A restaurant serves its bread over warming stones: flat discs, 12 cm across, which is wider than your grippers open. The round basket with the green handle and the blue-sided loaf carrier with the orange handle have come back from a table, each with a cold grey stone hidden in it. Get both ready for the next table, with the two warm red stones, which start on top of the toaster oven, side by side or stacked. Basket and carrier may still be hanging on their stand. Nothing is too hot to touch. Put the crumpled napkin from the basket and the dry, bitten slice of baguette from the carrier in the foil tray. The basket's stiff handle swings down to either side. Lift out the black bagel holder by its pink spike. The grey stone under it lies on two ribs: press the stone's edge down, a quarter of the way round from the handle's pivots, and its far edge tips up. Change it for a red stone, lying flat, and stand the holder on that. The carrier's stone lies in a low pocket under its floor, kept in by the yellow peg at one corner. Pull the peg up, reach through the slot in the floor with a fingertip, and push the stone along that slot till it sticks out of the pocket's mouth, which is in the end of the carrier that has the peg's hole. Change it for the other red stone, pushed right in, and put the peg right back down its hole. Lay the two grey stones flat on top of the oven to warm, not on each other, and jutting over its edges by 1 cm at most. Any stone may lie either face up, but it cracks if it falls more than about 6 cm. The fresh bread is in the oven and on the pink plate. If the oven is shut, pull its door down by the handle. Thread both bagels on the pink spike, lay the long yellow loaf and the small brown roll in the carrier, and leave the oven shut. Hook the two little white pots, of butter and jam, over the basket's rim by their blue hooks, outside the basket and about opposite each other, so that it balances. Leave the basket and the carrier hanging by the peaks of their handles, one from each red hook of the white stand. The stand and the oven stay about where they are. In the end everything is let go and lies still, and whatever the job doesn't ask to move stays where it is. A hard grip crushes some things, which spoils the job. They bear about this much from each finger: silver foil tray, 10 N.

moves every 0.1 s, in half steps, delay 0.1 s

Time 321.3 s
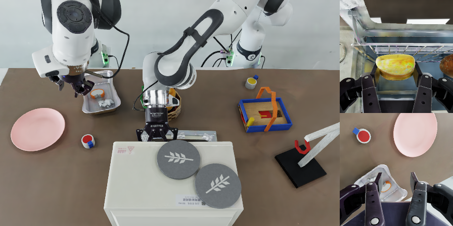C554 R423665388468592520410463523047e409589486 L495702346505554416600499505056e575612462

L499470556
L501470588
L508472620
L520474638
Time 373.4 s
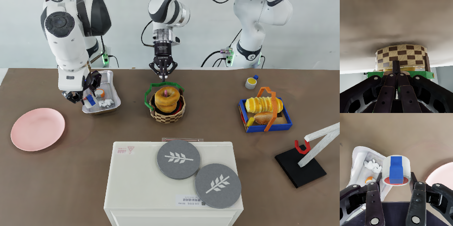C554 R430691397494598521423509436044e404588493 L499715442504560420600493500001e580591496

R491590416551564533490 L496526484506496504500
R489586420551564533490 L496518494504496504500
R487584422551564533490 L496512498502496504500
R489580426547558531490 L494494500506494512500
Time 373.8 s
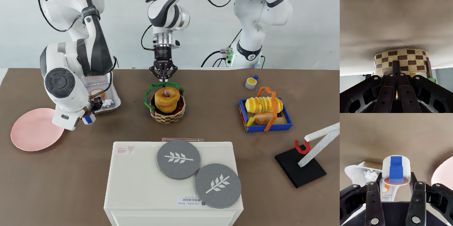C554 R428702390492588547406510466044e412599468 L499717441505561421600493501001e580592493

R489578432544552529490 L492476500512490520500
R495574446532536525490 L494460502517486530500
R497568458522524518490 L502442500519482534500
R502562474514514514490 L510426496521480540500
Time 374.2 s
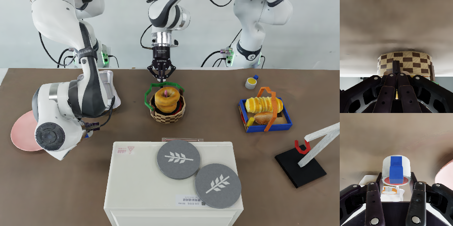C554 R426711383496579561401505486044e415613451 L496717441501567426600503504001e581591495

R504552484508508510490 L518418494521478542500
R502542492506506508490 L530418491521478542500
R502536494506506508490 L538418483521478540500
R502530492504506508490 L544422475523478540500
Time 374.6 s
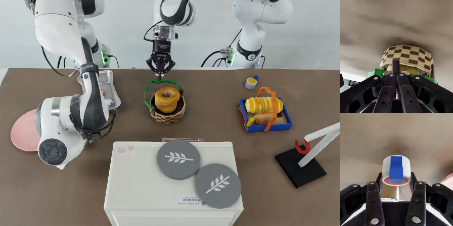C554 R427718382496577563401504489044e416619446 L494707441491579440595525519001e588587510

R502528490504504508490 L547428471525478540500
R502526490504504508490 L549436471527478540500
R502524490504504508490 L546442473529478539500
R502522490502504508490 L546452473531478539500
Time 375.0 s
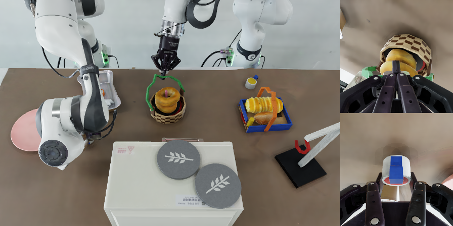C554 R427718382496577564401504489044e416620446 L498698436481585452585539535001e595585519

R502522490502504508490 L544458473533480539500
R500520492502504506490 L540468477527484532500
R500514494 L538474483524486526500
R500506496 L532480491520488522500
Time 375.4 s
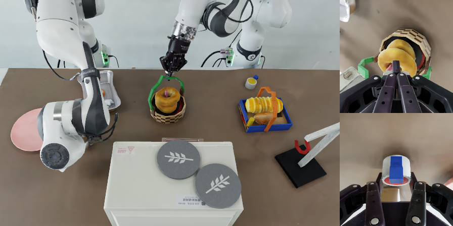C554 R427721381495577564400501491044e417621445 L502694430471588463575545548001e601585518

L526480494518490520500
L522484500510494514500
L518486506504496510500
L514486510502498506500
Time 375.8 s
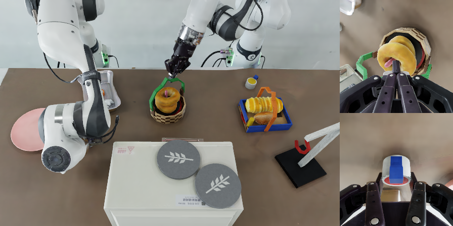C554 R427721380495576564400500492044e417623444 L504693428466589469569546555001e603584515

L514486512
L514486512
L514488510
L514488510
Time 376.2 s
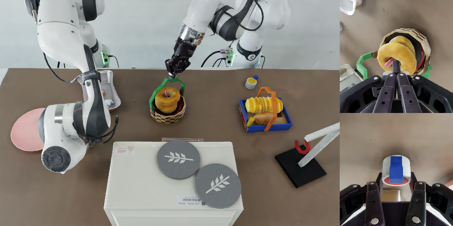C554 R427721380495576564400500492044e417623444 L505692428465589469568546556001e605584516

L512492508
L508496504
hold
hold
